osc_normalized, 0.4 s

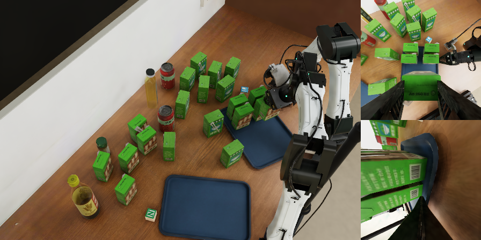R 251 -304 20, 34 81 -48, -17 -44 -88, 0. L 238 -183 218, 47 -27 -84, -46 -89 2, 53. Camera 78 580 1101, 33 -47 -82, -82 -58 0

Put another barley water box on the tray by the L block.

[0.000, 0.000, 0.003, 0.000, 0.000, 0.000, 1.00, 0.004, -0.248, -0.387, -0.005, -0.003, -0.063, 0.39]
